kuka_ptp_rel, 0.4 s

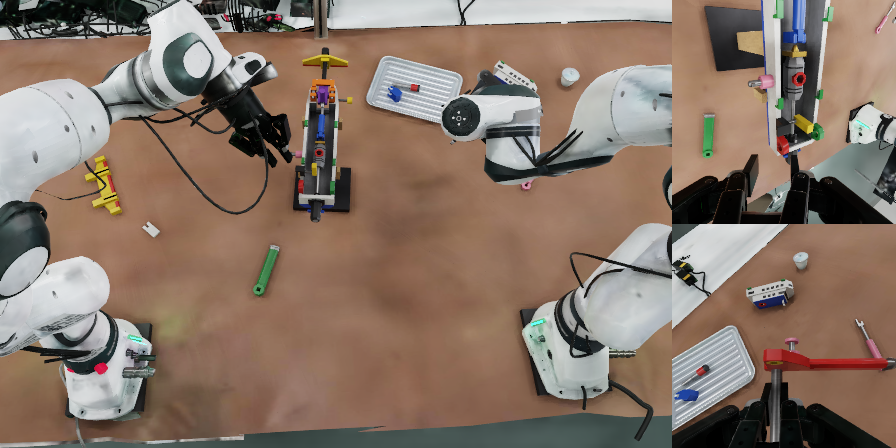R joints 48 -5 -18 -145 -66 139 137, 475 -354 200, 54 -35 -77, -74 -63 -22, 12. L joints 25 -13 -60 -126 -50 109 -3, 315 108 316, -34 -47 -81, -6 -85 52, 35. Camera -271 20 1221, 43 -2 -90, -4 -100 0

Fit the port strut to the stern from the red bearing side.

R: PTP_REL {A1 1.74, A2 -5.88, A3 2.21, A4 -4.12, A5 -5.69, A6 2.23, A7 -1.59}
R: GRIP(0.0)
L: PTP_REL {A1 -0.95, A2 -0.02, A3 4.50, A4 2.57, A5 -8.12, A6 -6.06, A7 5.19}
L: GRIP(35.7)
